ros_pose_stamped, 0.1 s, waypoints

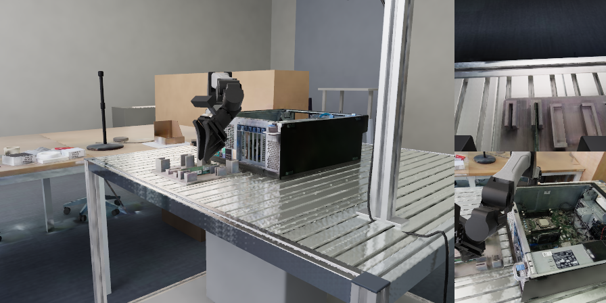R 602 -74 66, 40 -66 -64, -86 -51 -2, 28. Camera 1677 -135 283, -98 12 -18, 12 99 0
pose: {position: {x: 0.6019, y: -0.0738, z: 0.0658}, orientation: {x: 0.783, y: -0.453, z: 0.374, w: 0.203}}
gripper: {position: 0.0278}

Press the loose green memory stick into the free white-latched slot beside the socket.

pose: {position: {x: 0.5998, y: -0.0886, z: 0.0533}, orientation: {x: 0.792, y: -0.454, z: 0.361, w: 0.191}}
gripper: {position: 0.0280}
